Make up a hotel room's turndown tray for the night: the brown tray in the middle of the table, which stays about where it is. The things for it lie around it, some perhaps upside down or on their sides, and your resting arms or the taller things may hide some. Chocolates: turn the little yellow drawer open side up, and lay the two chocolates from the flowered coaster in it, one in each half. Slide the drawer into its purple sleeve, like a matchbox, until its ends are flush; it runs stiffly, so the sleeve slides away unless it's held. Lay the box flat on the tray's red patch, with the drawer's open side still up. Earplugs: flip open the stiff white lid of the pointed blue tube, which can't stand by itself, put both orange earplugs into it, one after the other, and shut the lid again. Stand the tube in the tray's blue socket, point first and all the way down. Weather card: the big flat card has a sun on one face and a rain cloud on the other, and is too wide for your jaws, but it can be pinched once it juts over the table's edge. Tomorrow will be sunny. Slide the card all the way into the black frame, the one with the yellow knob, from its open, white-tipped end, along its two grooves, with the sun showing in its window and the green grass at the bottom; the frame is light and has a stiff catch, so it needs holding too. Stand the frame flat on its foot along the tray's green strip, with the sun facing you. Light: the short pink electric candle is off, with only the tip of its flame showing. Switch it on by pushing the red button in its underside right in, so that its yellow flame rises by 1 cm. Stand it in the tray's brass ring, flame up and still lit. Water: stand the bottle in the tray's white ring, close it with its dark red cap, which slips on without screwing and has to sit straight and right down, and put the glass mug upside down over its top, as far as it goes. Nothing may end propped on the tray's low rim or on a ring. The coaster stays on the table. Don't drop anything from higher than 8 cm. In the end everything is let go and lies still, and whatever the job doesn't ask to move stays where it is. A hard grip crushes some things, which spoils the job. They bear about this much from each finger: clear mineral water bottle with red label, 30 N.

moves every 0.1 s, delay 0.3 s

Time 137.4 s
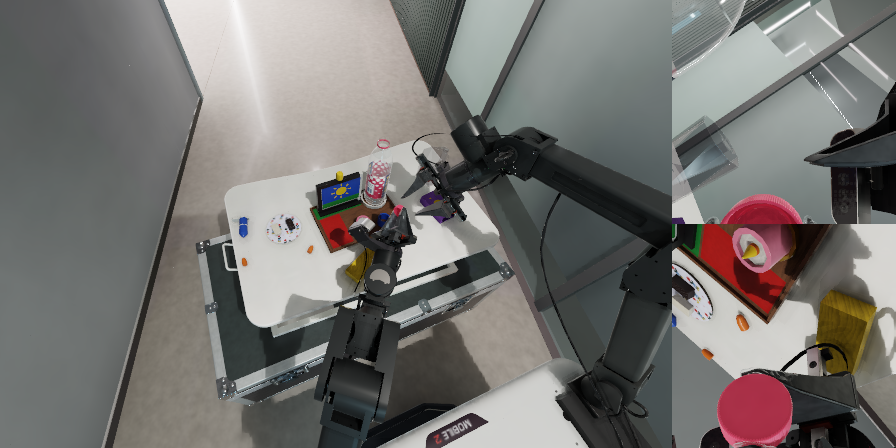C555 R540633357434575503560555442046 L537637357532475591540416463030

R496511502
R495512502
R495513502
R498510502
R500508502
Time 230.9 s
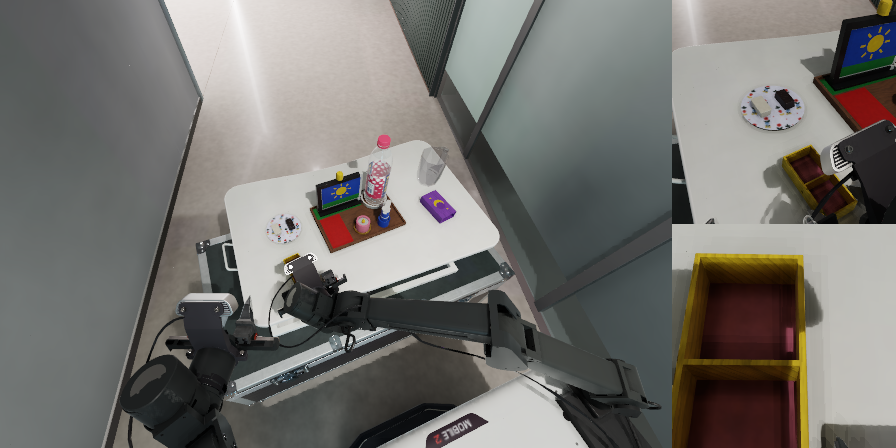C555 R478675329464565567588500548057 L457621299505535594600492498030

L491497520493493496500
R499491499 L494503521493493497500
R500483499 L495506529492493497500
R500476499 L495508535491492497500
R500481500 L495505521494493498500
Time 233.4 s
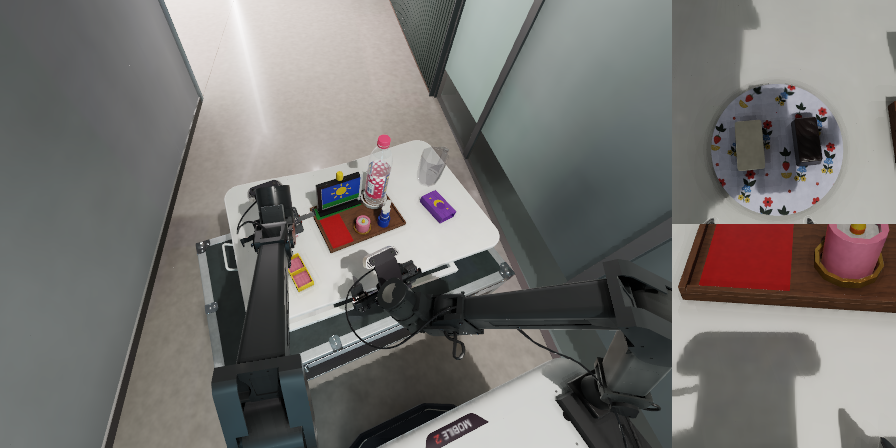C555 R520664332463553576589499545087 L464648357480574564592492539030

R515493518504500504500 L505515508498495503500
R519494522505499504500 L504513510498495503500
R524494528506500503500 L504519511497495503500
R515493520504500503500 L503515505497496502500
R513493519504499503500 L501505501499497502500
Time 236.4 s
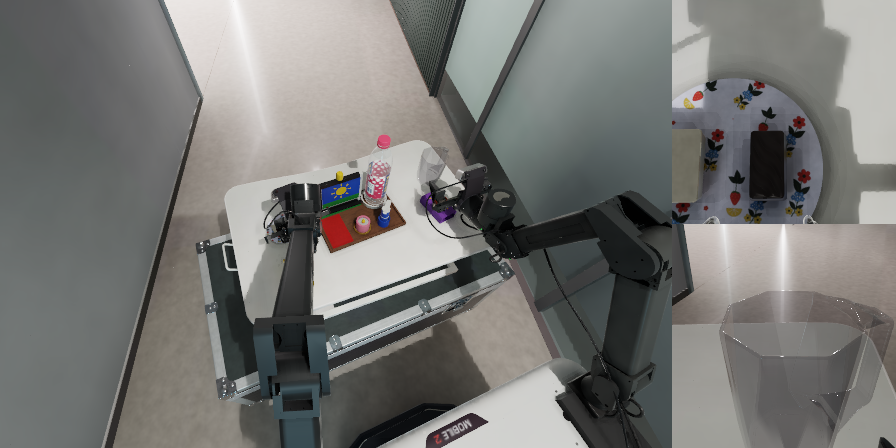C555 R576653398463512592593500537087 L470663366469577556588501548030

R504500507
R504500507502499501500
R503499506
R501499504
hold
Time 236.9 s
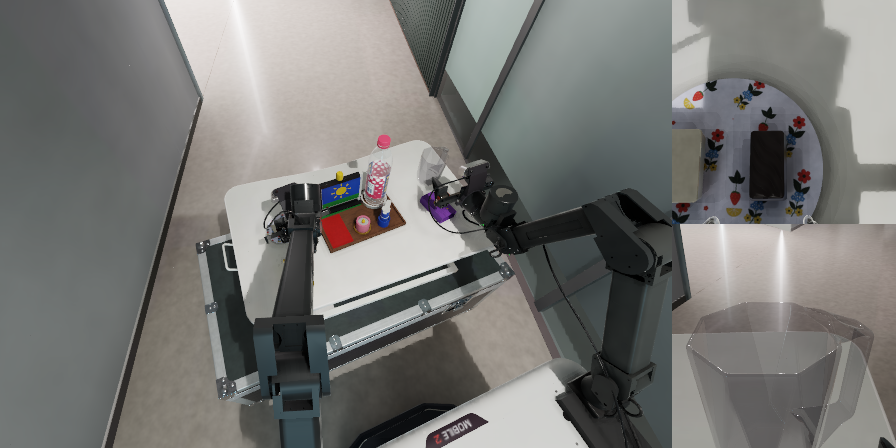C555 R578653402464510593593501537087 L470663366469577556588501548030

hold
hold
R494510510 L496507505
R490519519501501500500 L492514510
R492519515 L494515510
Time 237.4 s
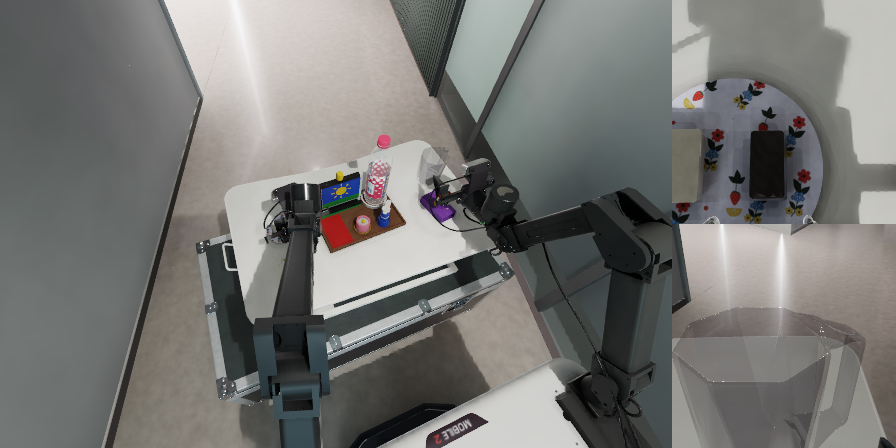C555 R579652403463509593593501537087 L470663366469577556588501548030

R492510515 L495516507
R493502518 L497512508
R493504518 L499511507
R495506514 L500512505
R496506511 L500510505
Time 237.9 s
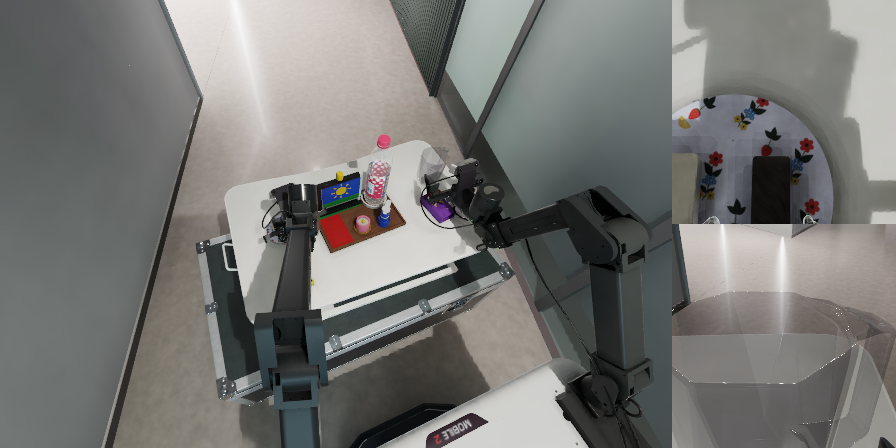C555 R575658410463508593593501537087 L467666369468576557587501549030

R497505508 L500508505
R497504507 L500508504
R497503507 L500509504
R497502507 L500510504
R497503507 L500510503
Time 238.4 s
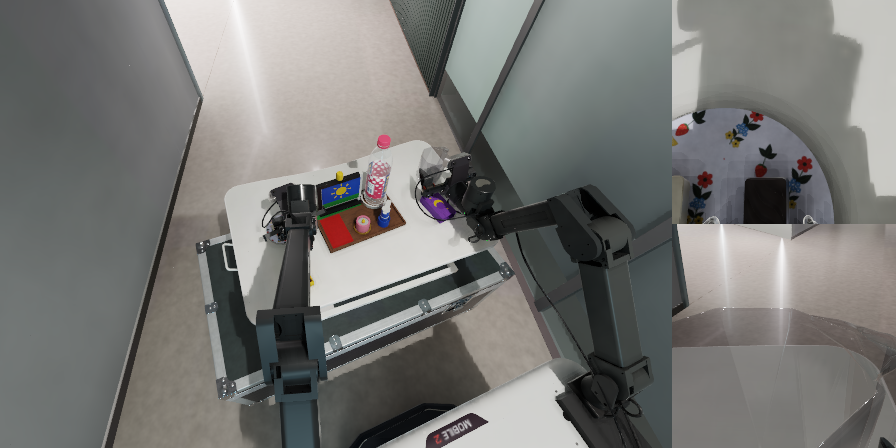C555 R572659416463508593593501537087 L466669371468576557587500548030

R498503506 L501509502
R499503503 L501507501
R500503501 L502506501
R500502501 L502506501
R500502501 L502506500
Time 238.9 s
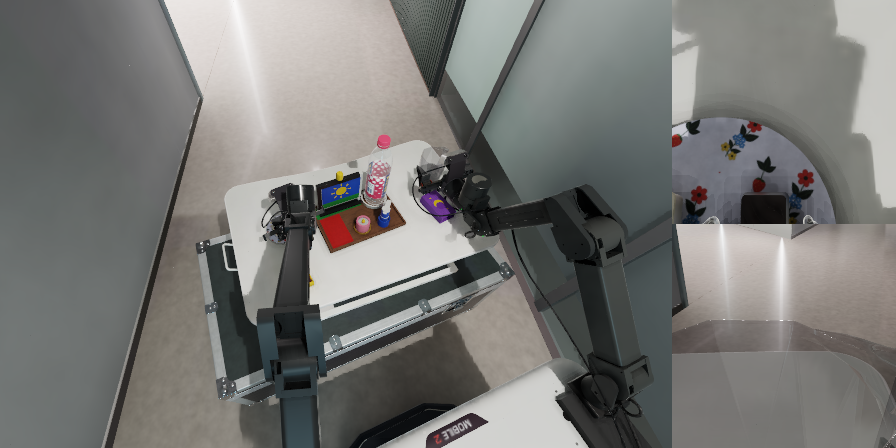C555 R571659419463508593593501537087 L466670372468576557587500548030

L501505500
L501503500
hold
hold
hold
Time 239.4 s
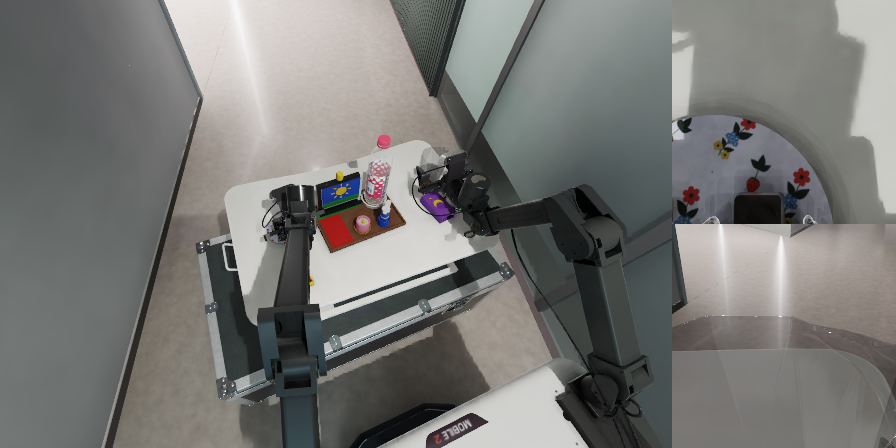C555 R571660419464509593593500537087 L466672373469576557588500548030

R500500499500500500460 L500500500500500500470
R500500500500500500460 L500500500500500500470
R500500500500500500460 L500500500500500500483
R500500499500500500460 L500500500500500500483
R500500500500500500460 L500500500500500500483
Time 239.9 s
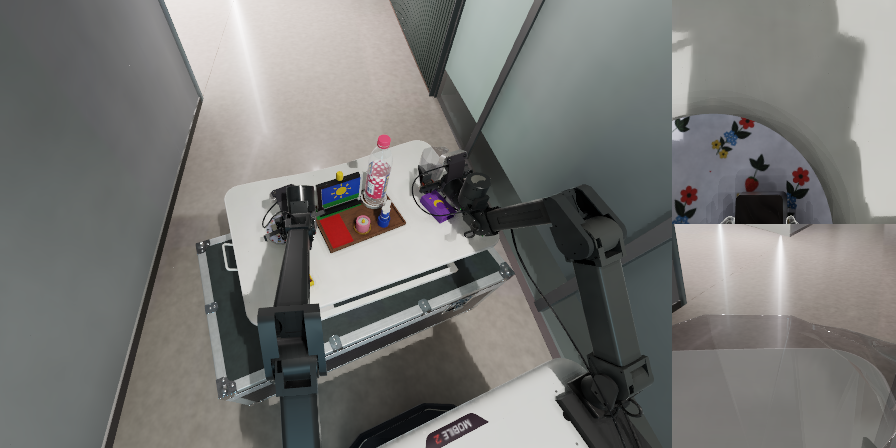C555 R571660420464509593593500536075 L466672373469576557588500547017

R499485499501500499490 L502487497
R499471498502500499490 L505474494
R496465497507500496490 L506476480499500499490
R494462498512500494490 L505482469500500499490
R494467497513500492490 L507490465500500498490
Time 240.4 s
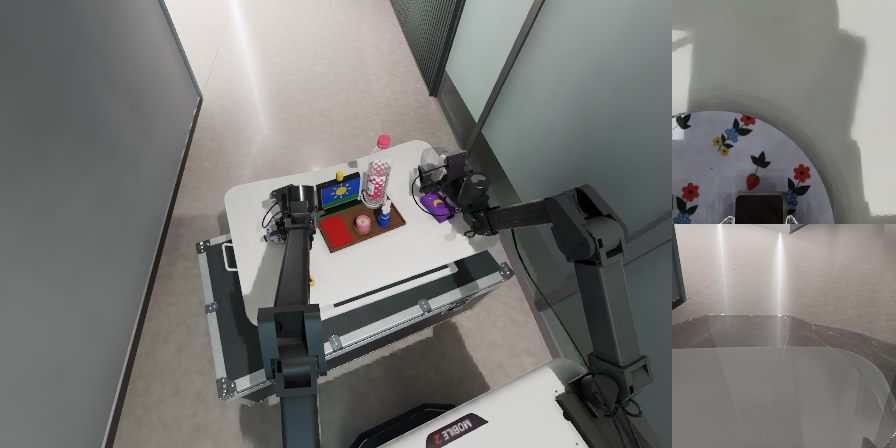C555 R571659419464510593593500536075 L466671372469577556588501547017

R497475498510501495490 L505493481
R497473498511501496490 L506491482500500498490
R496471497513501494490 L507492473497500497490
R494467496515500493490 L509493465494500496490
R496472497511500496490 L506494477496500497490
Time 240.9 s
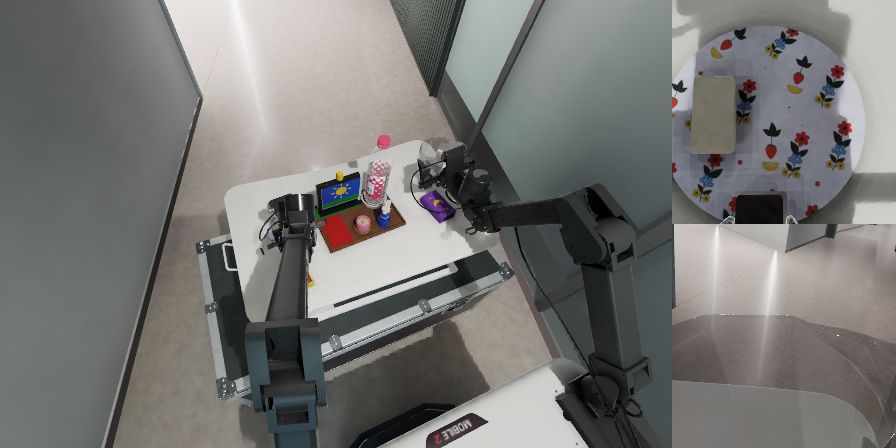C555 R568650418464504593592486536075 L468667358471580553588501547017

R496469497513500494490 L505498475494499496490
R494463496517501491490 L504500468491499494490
R495466496515501493490 L503498475493499496490
R493463495516500493490 L502497489498499498490
R492460494518500490490 L500498497
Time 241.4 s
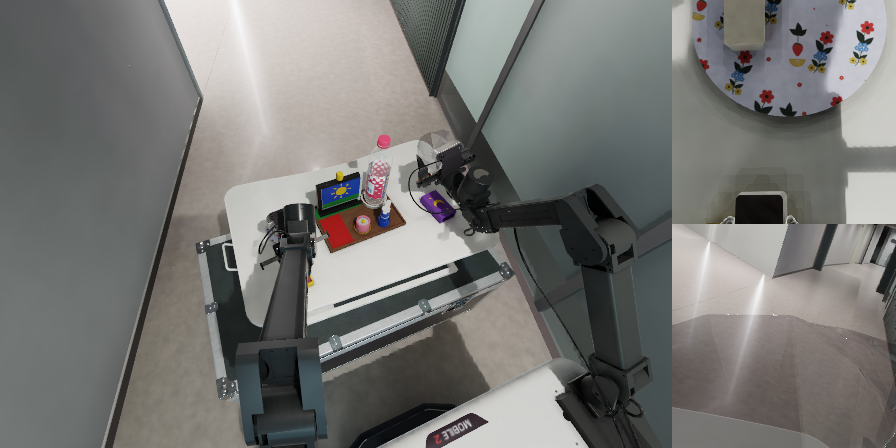C555 R566643417464495593589470533075 L471666345475586545588501547017

R490457493521500488490 L500497499
R488455492522499488490 L500496500
R489457491522499488490 L500496500
R490461491521500487490 L500497500
R490464491521500487490
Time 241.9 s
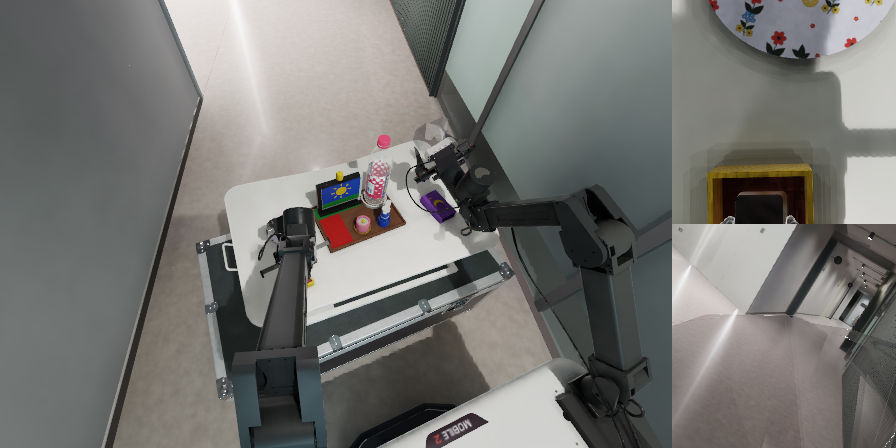C555 R562632415461481590582448524075 L472666341478588541588501547017

R490465491521500487490
R490468491522500488490
R490472491521500487490
R490476491520500487490
R490477492520500487490
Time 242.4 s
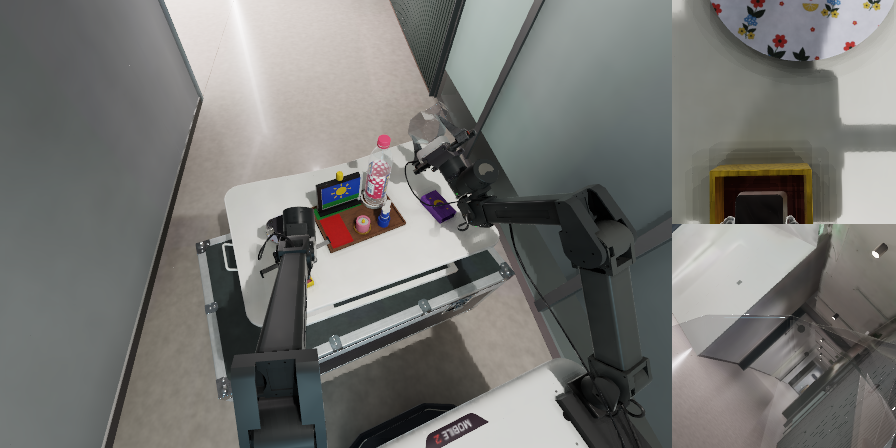C555 R557619413454465582567426507075 L472665341478588541588500547017

R491478492520501487490
R491480492520501487490
R492480492520501487490
R492481492520501487490
R492481492520501487490
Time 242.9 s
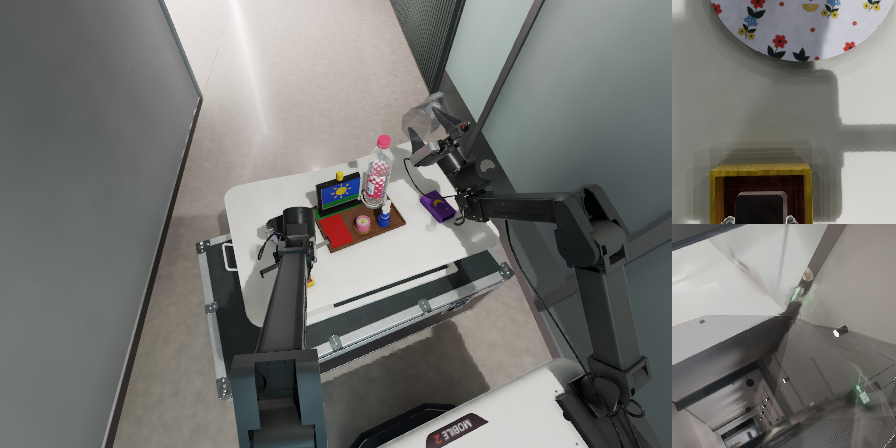C555 R551611410444455569549414485075 L472665341478588542588500547017

R492482493520501487490
R491483493519501487490
R491484493519501487490
R490486493519501486490
R491488493518501486490
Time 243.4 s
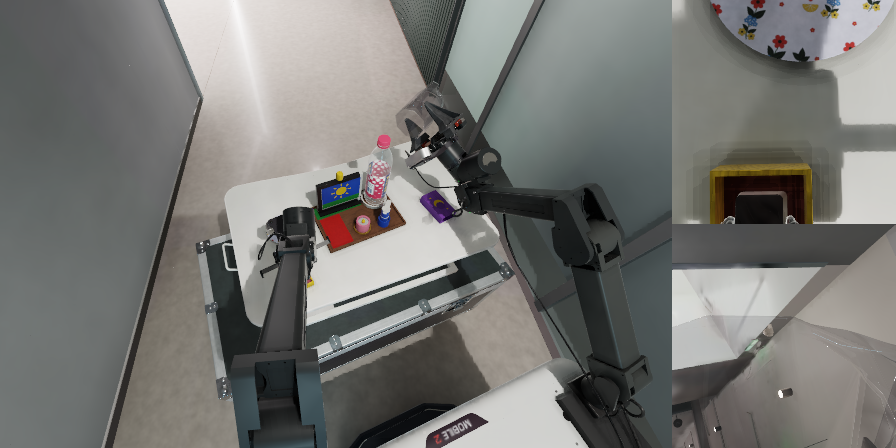C555 R546604407433450555531414460075 L472665341478588542588500547017

R491490494518502487490
R491490494518502487490
R491492494519501487490
R491493495519501486490
R491495495518501486490
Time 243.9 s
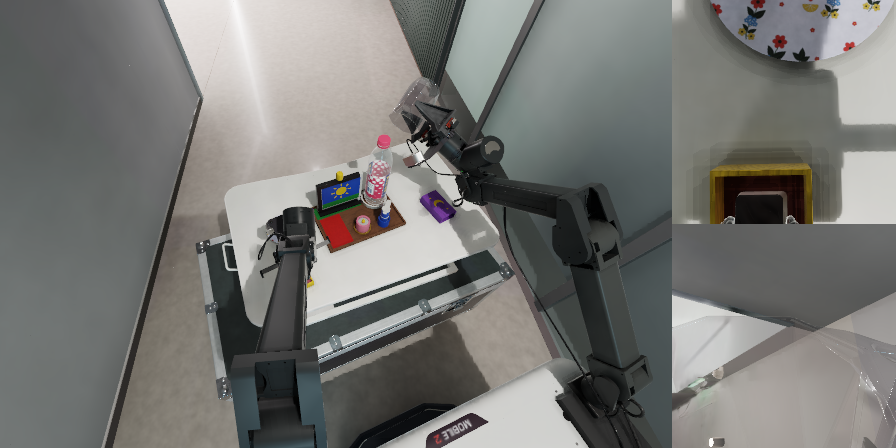C555 R541600404422453542512423437075 L472665341478588542588500547017

R491497495518502487490
R490498494519501487490
R489498494519501487490
R489500494518501487490
R490501494518501487490
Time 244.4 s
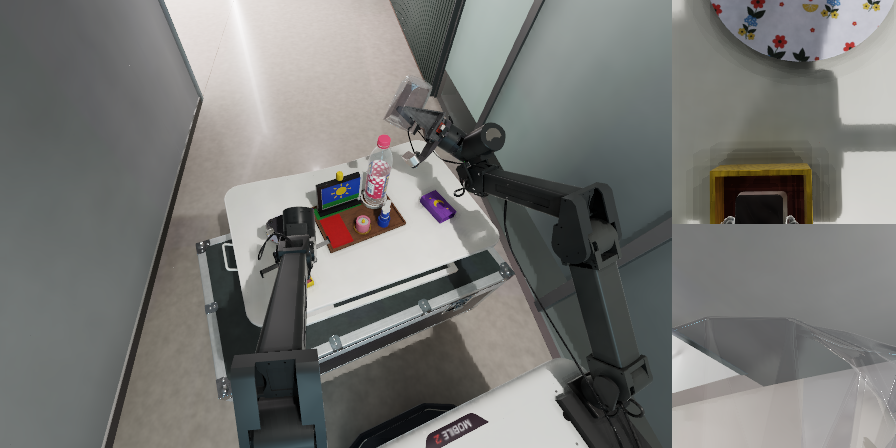C555 R535599401412462529497443418075 L472665341478588542588500547017

R490501494519501487490
R490498494519501487490
R494494495513501492490
R496492494512501493490
R496491494513501494490
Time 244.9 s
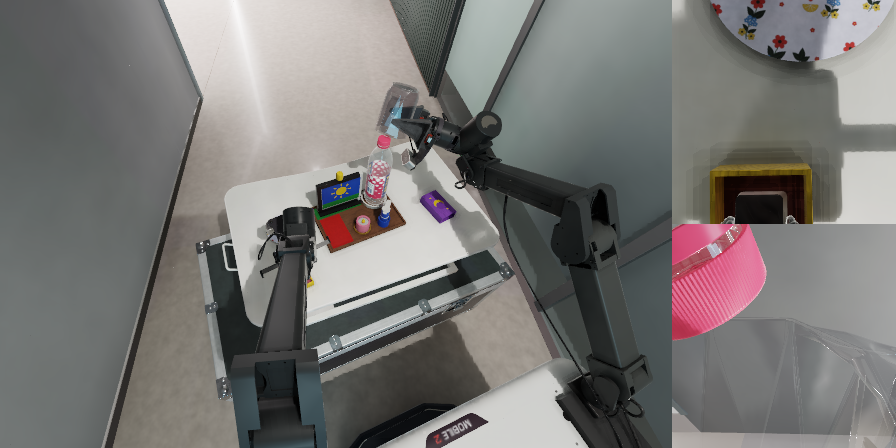C555 R530602399405476520488468406075 L472665341478588542588500547017

R495490494514500493490
R497490495510500495490
R497491495510500495490
R497491495512500494490
R496490494512500494490
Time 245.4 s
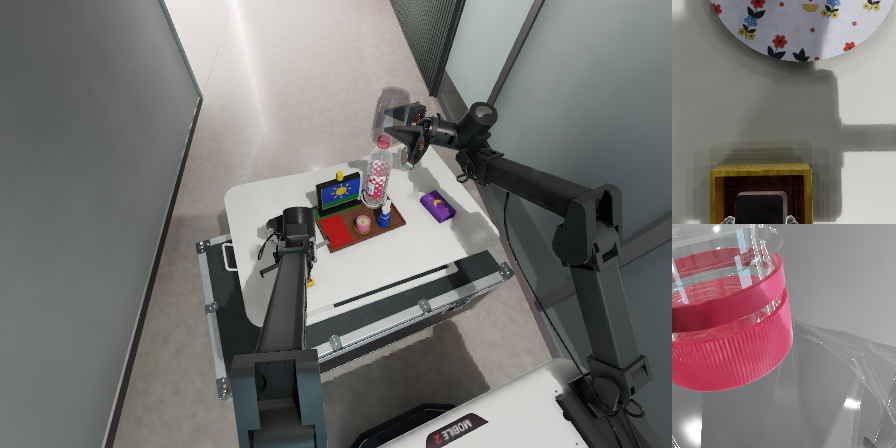C555 R527604398402486517485485402075 L472665341478588542588500547017

R498489495508500497490
R501488496505500500490
R502488497504500501490
R502488498503500501490
R502488498503500501490
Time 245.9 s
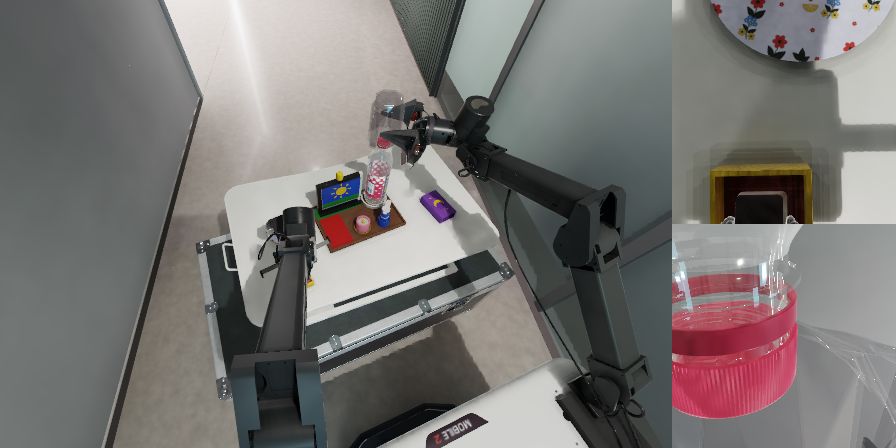C555 R525605397401493516485497401075 L472665341478588542588500547017

R502488498
R502489498
R502493499
R501497500
hold
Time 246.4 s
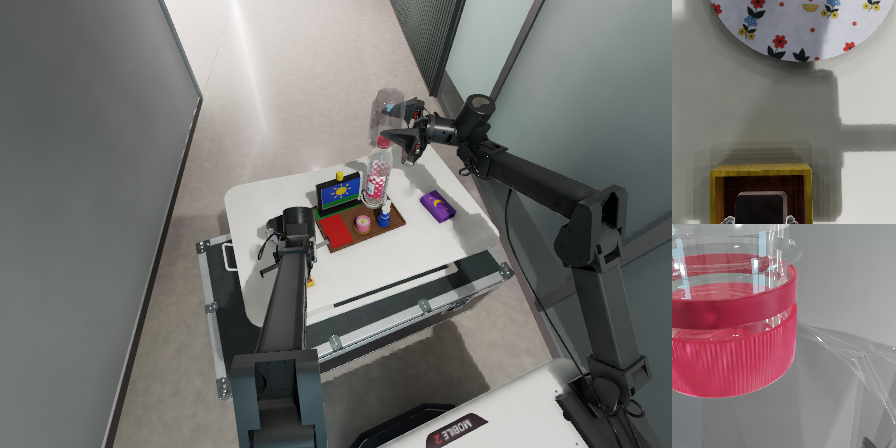C555 R525603396401492515485499401075 L472665341478588542588500547017

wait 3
R500507500 L499506500
R500513500 L498512500499499501490
R500518501 L498514500
R501519502 L498514500
R501521502 L499514499
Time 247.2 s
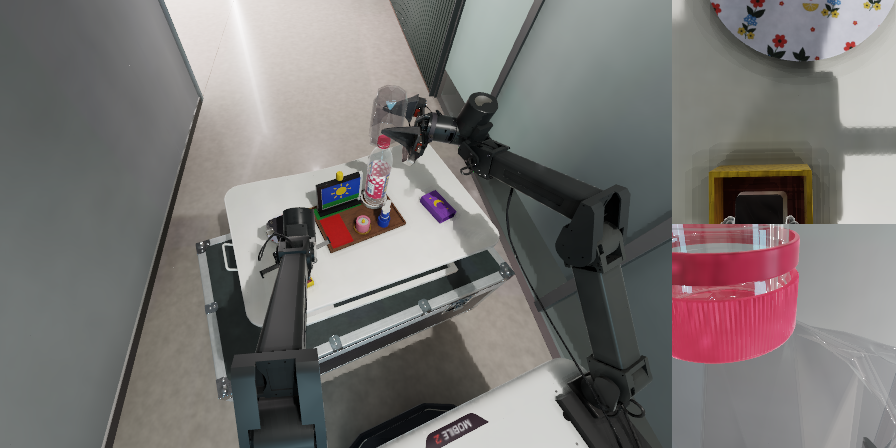C555 R525603396402492515485500401075 L472665341478588542588500548017

R500525502 L499513500
R499526502 L499510500
R499525502 L499507500
R499526502 L499505499
R499527501 L499505499
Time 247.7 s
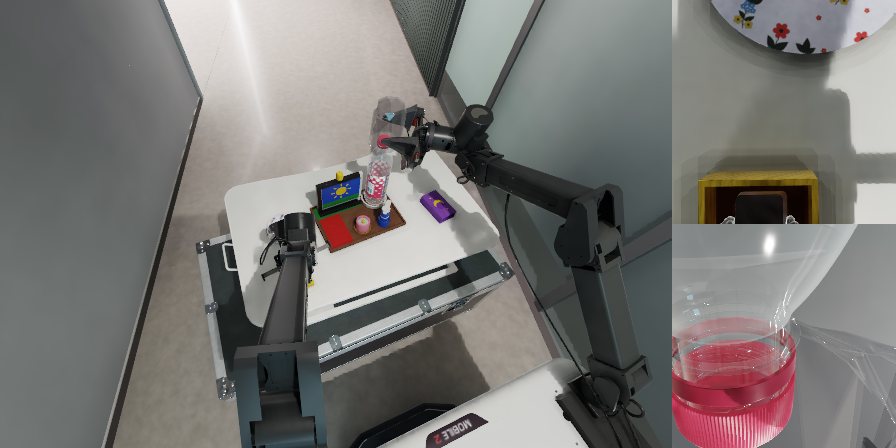C555 R526609396402491515485501401075 L472670341477588542588500548017

R500527501 L499504499
R500526501 L499504499
R500525501 L499503499
R499524501 L499502500
R499520501
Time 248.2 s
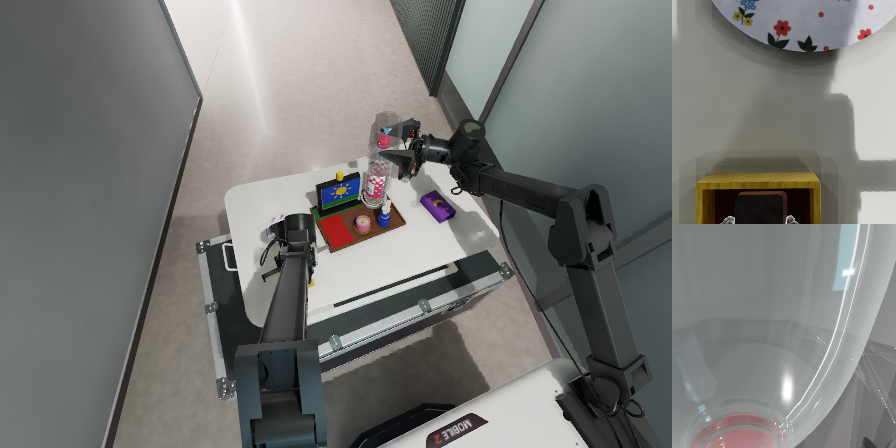C555 R526619396402491515485501401075 L471671341477588541588501548017

R500517501
R500516501
R500514501
R500514501
R500514501
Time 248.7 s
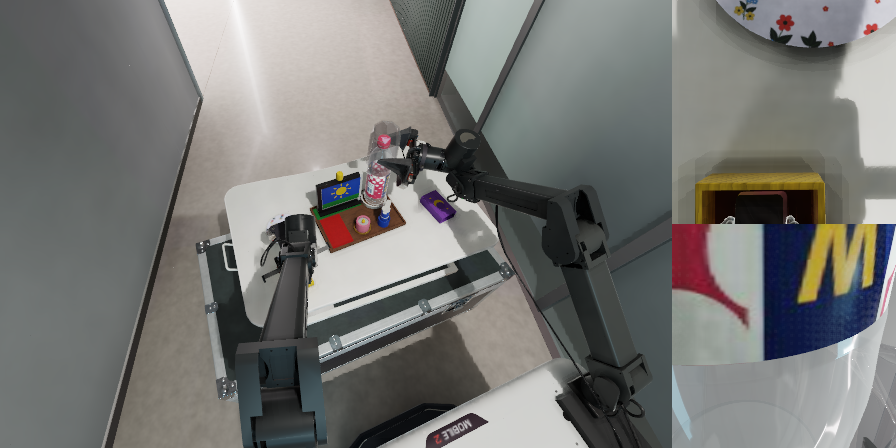C555 R526625396402491515485501401075 L471671340476588541588501548017

R500516501
R500517501
R500513501
R500510501
R500508501
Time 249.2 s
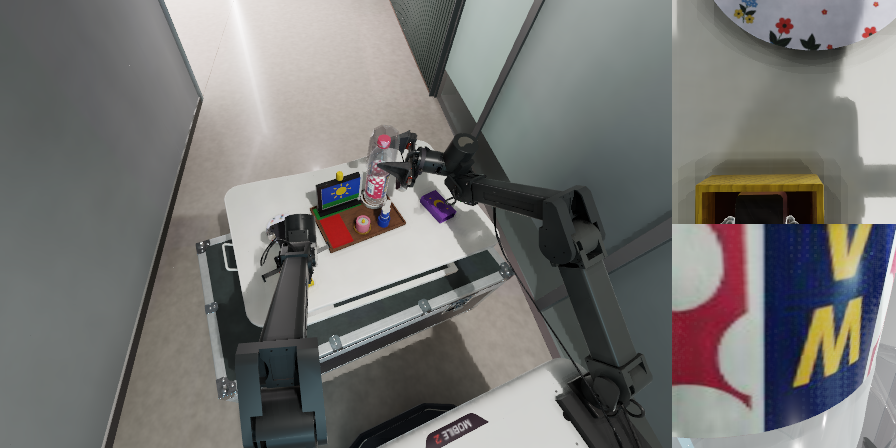C555 R526628396402491515485501401075 L471671341476588541588501548017

R500508501
R500509501
R500509501
R500507501
R500503500
hold
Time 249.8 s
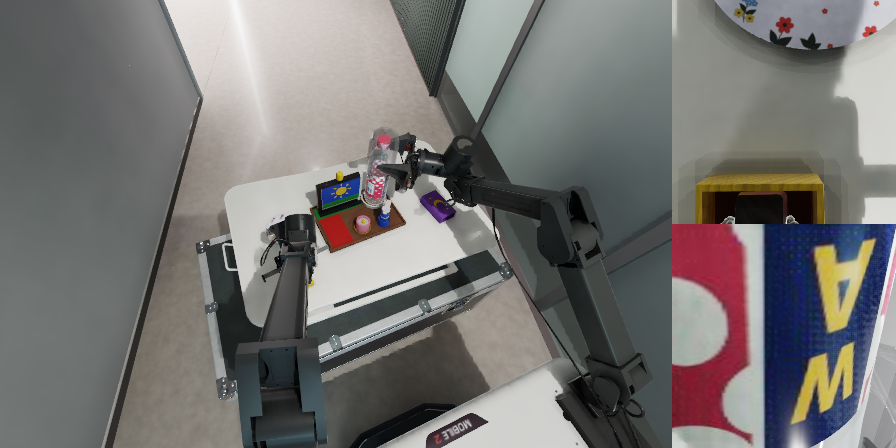C555 R526629396402491515485501401075 L471671341476588541588501548017

hold
hold
R500500500499500500514 L500500500500500500514
R500500500499500500513 L500500500500500500507
R500501500500500500511
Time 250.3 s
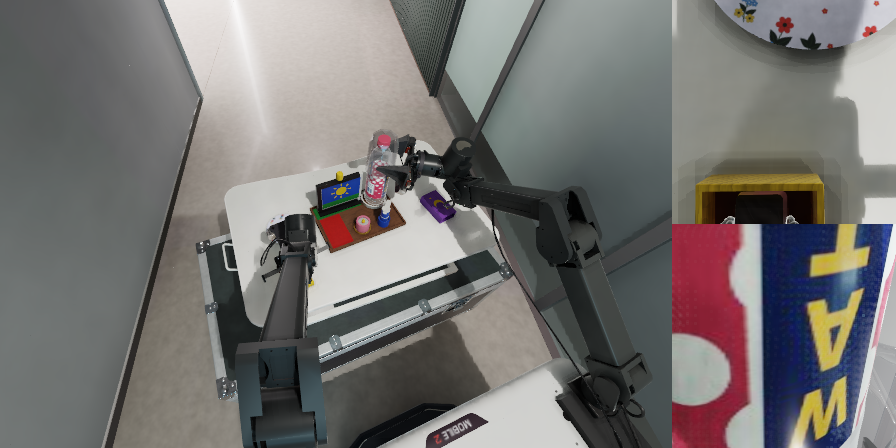C555 R526631396402491515485500401075 L471671341476588541588501548017

hold
hold
hold
hold
R512502498 L500491499
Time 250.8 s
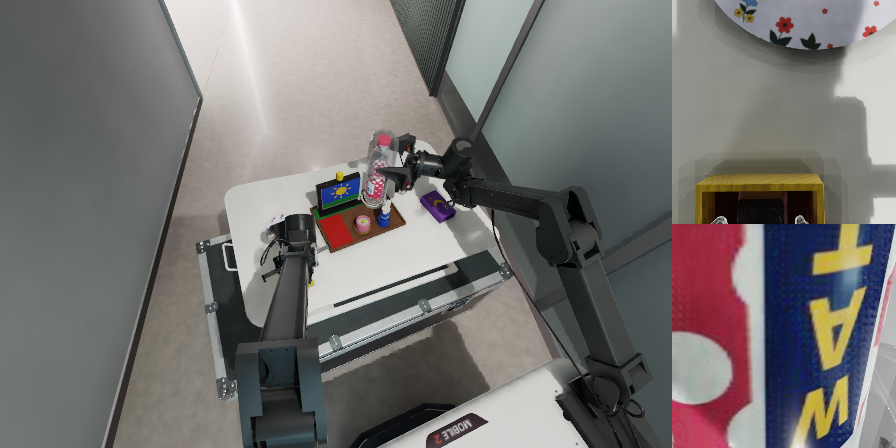C555 R526631396402491515485500401087 L471671341476588541588501548024

R524504496 L501482499
R532500496 L496477509502501500505
R533495496 L490476518504501500505
R529496492500500501500 L485485526504502501500
R525498488497499501500 L484497528503502501500
R522498488496499501500 L485501529502502501500
R521497484490501502487 L484498531503503502500
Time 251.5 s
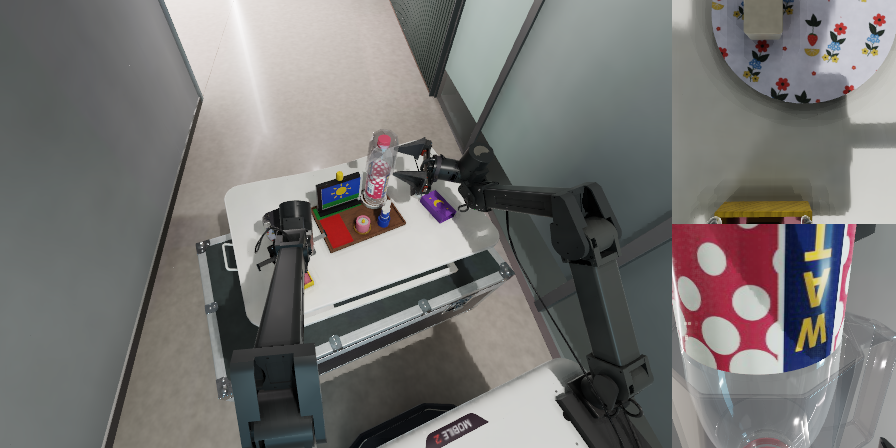C555 R538633395402492517483499401087 L468663346476586544588500548028

R520498479484503502487 L484497532504503502500
R512496485488502502492 L491499519502502501500
R507496494488503503500 L498500506
R506500498483504504500
R505502499479505505500 L502499501
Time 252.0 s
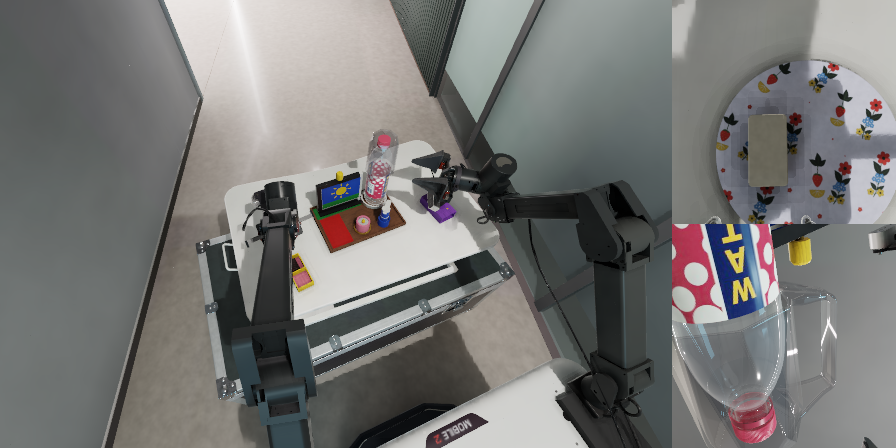C555 R548634387402493520482483403075 L460662361473583549588501547028

R504501500479505505500 L503500501
R503501501479505506500 L502500501
R503501501478505506500 L502500501
R503502502478505505500
R503502502478505505500
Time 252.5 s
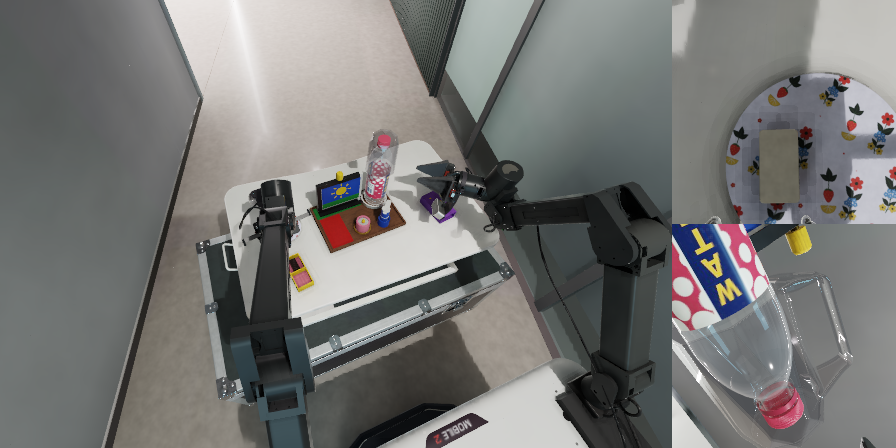C555 R551635386404494529477456413074 L459662361473583549588501547028

R503504502477505505500
R503505501477504505500
R503504501477504505500
R504504501477505505500
R504505501477505506500
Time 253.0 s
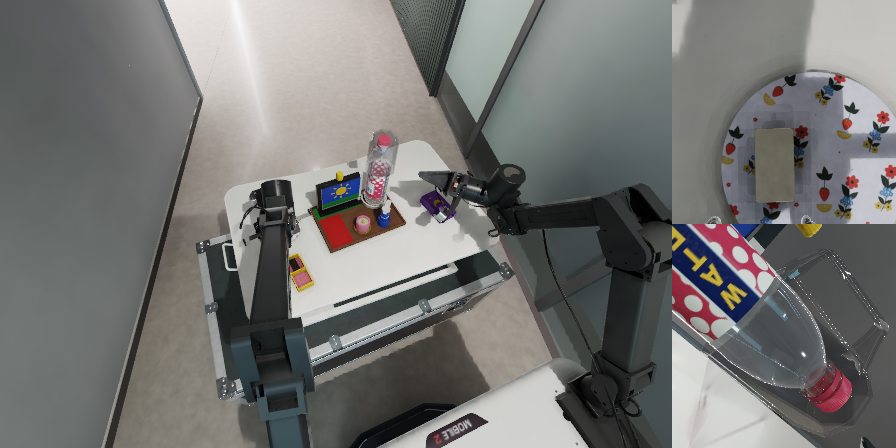C555 R553636386408497539475428435074 L459662361474583549589500546028

R503506501477505506500
R503506500477506506500
R504506500478506506500
R505506500478506507500
R506508499478507508500
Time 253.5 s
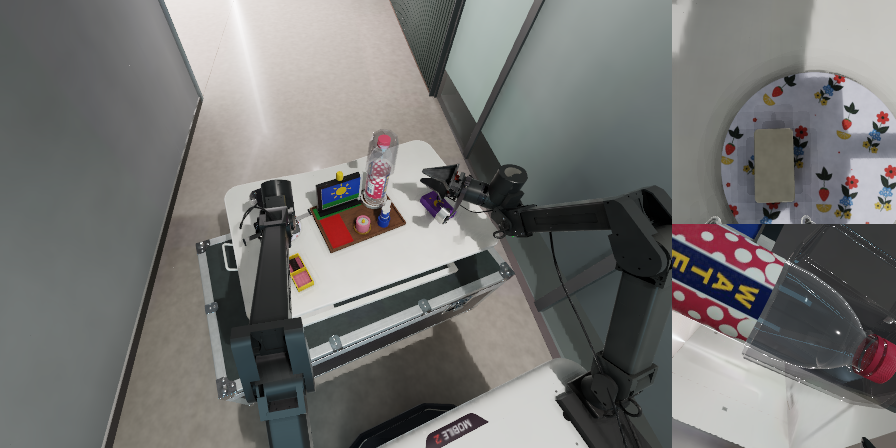C555 R555638387412504547477409465074 L459662361474583549589500546028

R506508498479508509500
R506508498480508509500
R506507498480509509500
R507507498480510510500
R507508497481510510500
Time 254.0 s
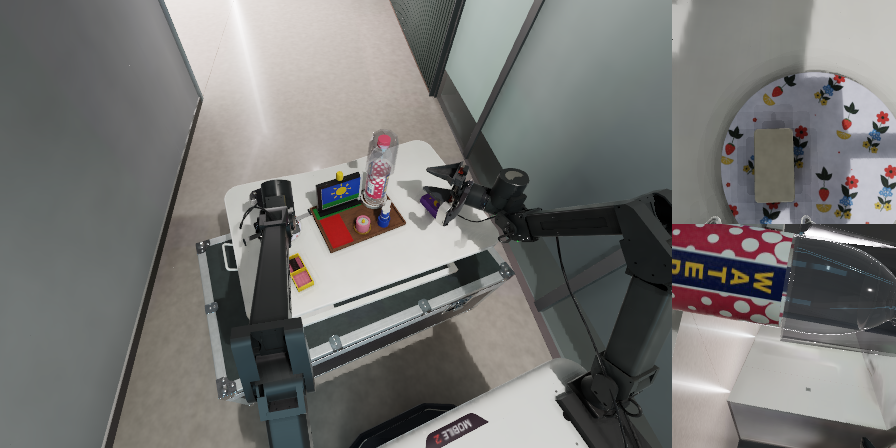C555 R558642387417511555486401498074 L459662361474583549589500546028

R508509497482511511500
R508509497482511511500
R508508497483511511500
R508507497483512511500
R508508497483512511500
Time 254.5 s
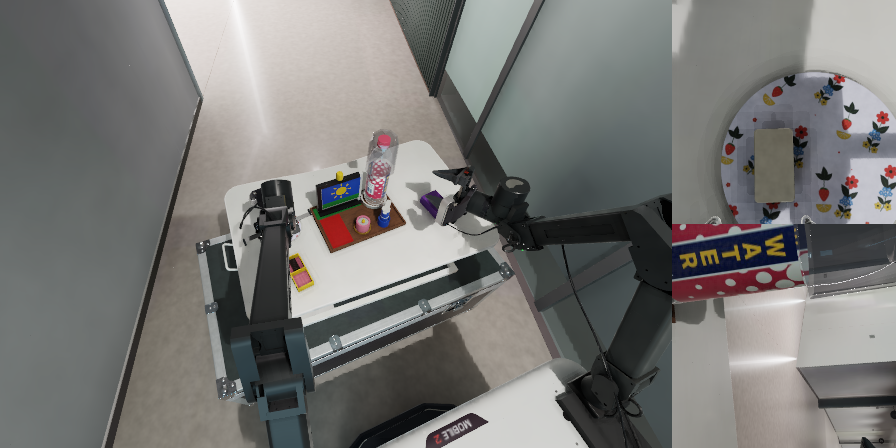C555 R562646385426516565503404528074 L459662361474583549589500546028

R508509497482512511500
R509510496482512511500
R509511496482511511500
R508511496482511511500
R508511496482512511500
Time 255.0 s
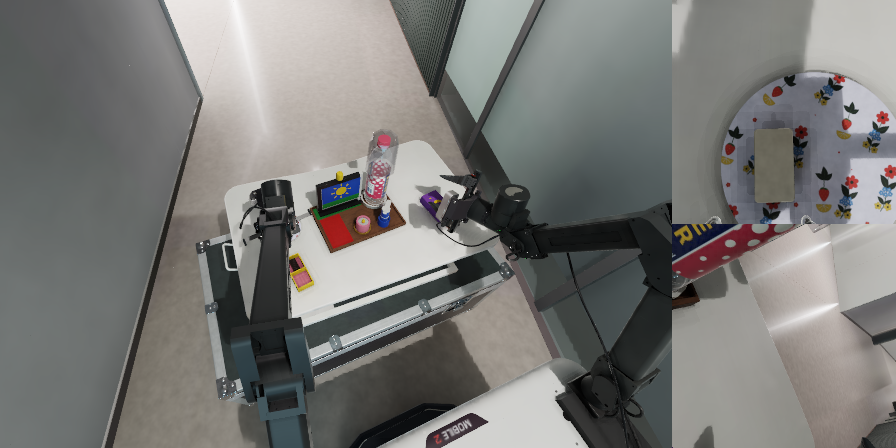C555 R566649384436523574525416548074 L459662361474583549589500546028

R508511495482512511500
R509511495482512511500
R509511496482512510500
R508512495482511510500
R508512495482511511500
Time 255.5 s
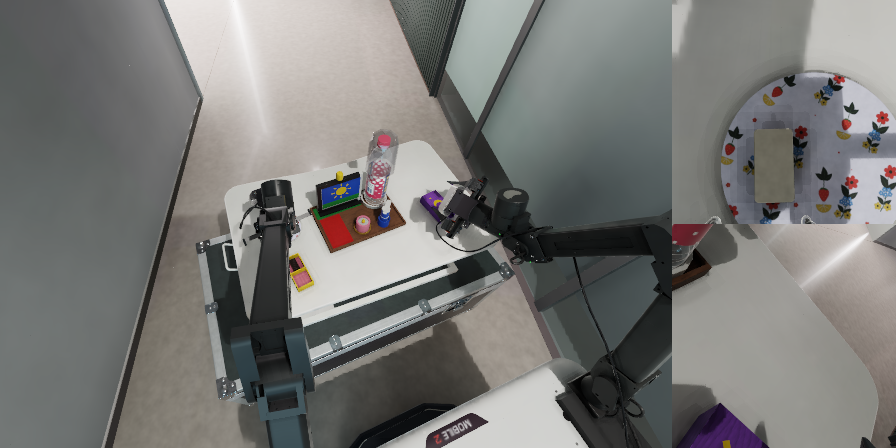C555 R570654382447533578548436560074 L459662361474583549589500546028

R508510496483512511500
R509509497483513511500
R509510496483512511500
R509510496483512510500
R505507497489508507500
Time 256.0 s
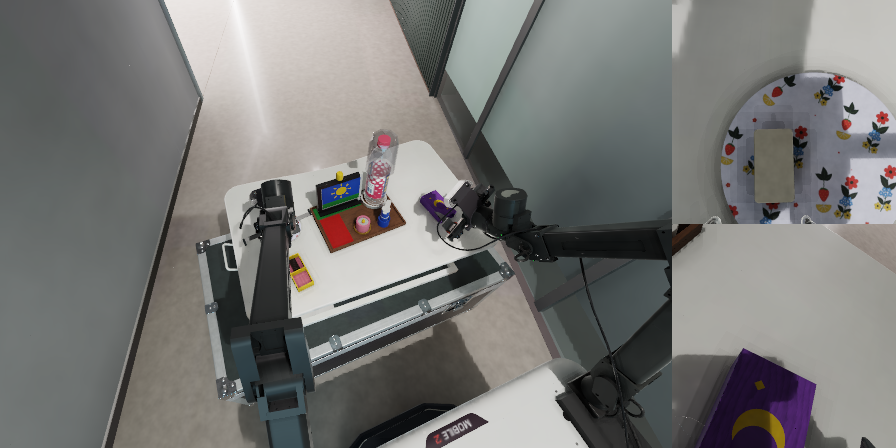C555 R575658380455546577568462563074 L459662361474583549589500546028

R505505498490507506500
R504505498490507507500
R505506497489507507500
R503504498493505505500
R502503497492504505500
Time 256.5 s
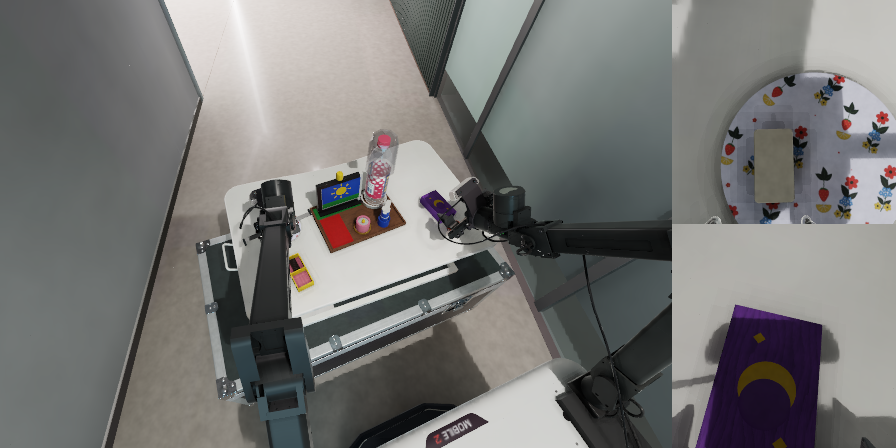C555 R578662378461556573580482557074 L459662361474583549589500546028

R503504497491505506500
R503504497490505506500
R501503498494503504500
R499501498497501503500
R498500499
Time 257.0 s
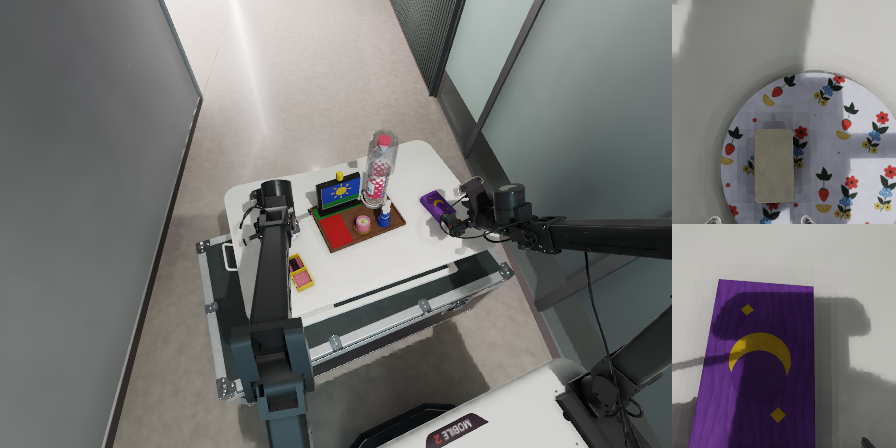C555 R580664377463562569586496550074 L459662361474583549589500546028

R498500499
R498500499
hold
hold
hold
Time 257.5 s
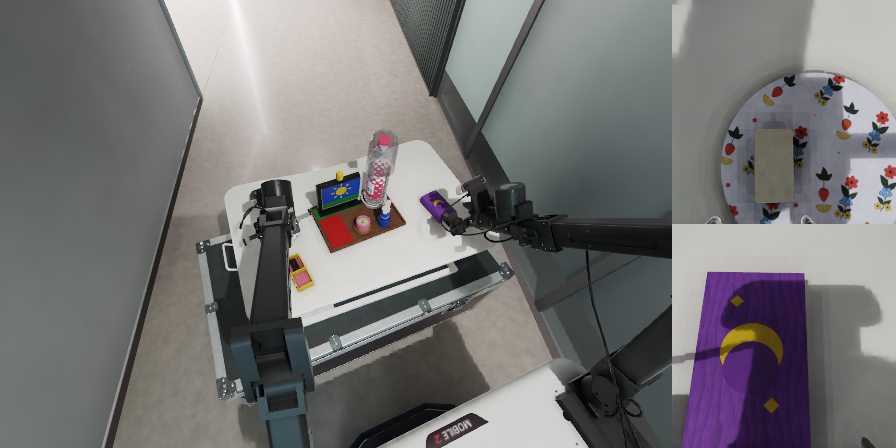C555 R580665377463564568588500548074 L459662361474583549589500546028

hold
hold
R496507507 L498508505
R492513513 L496514509
R493513512 L496514507
R493510510 L496511505
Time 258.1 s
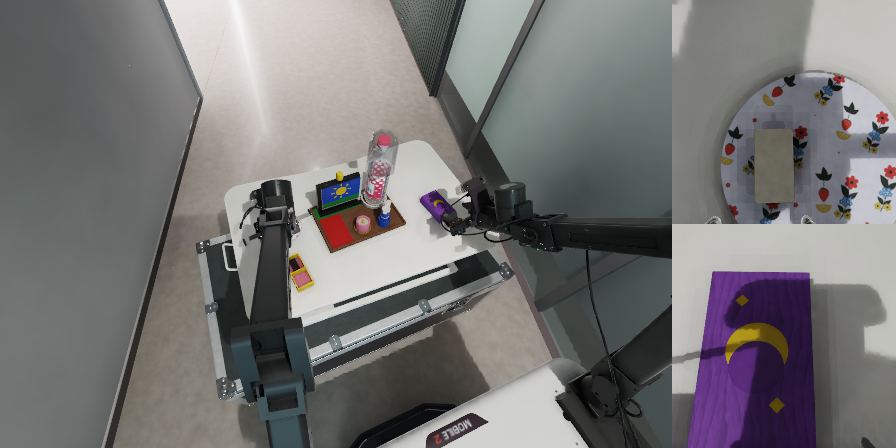C555 R580665377462564567588501548074 L459662362474583549589500546028

R494507510 L496507506
R494508509 L497508506
R495507508 L497508504
R496506507 L497506503
R498504504 L497503502
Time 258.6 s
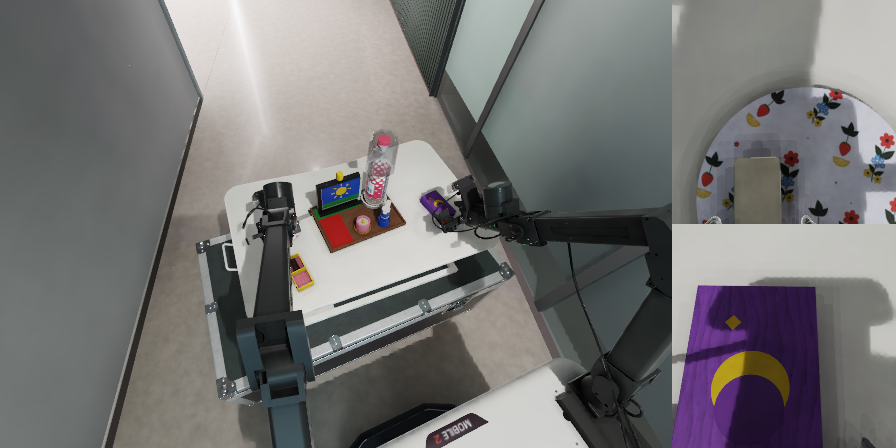C555 R577670382462564567587501548074 L459668365474583550589500546028

R498504504 L497503502
R497505505 L497504503
R497506506 L496506503
R497504505 L497505502
R499502503 L498502501
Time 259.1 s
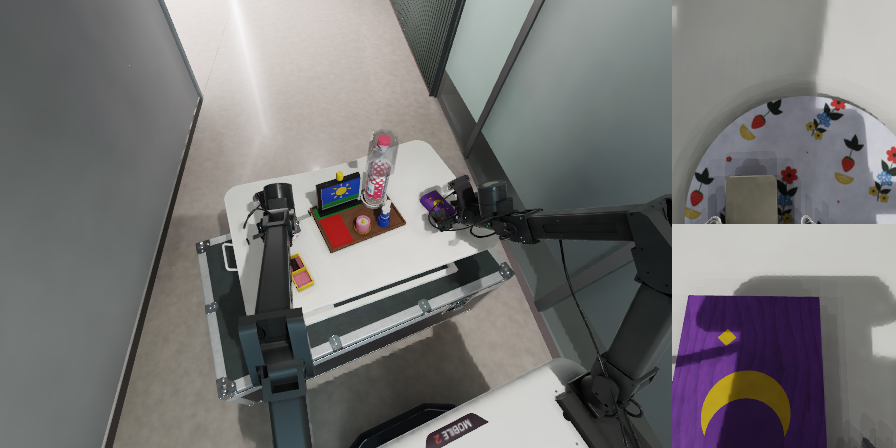C555 R576672385462564567587501549074 L458670367474583550589500546028

L498500500
L498501499
L499501498
L499501498
L499501498
